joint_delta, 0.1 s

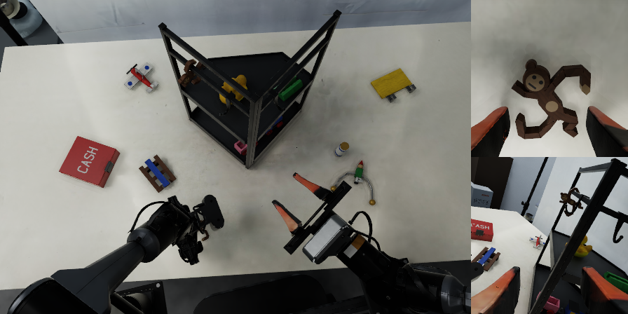R joints 67 66 -14 45 -49 -51, 199 -47 256, 76 65 -8, 63 -69 37, 58. L joints -41 90 -30 6 35 30, 167 177 13, -1 1 -100, -96 -29 0, 70. Camera 73 59 874, 31 -2 -95, -8 -100 -1

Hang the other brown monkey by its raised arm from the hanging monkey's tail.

R500500500500500500501 L500500500500500498476
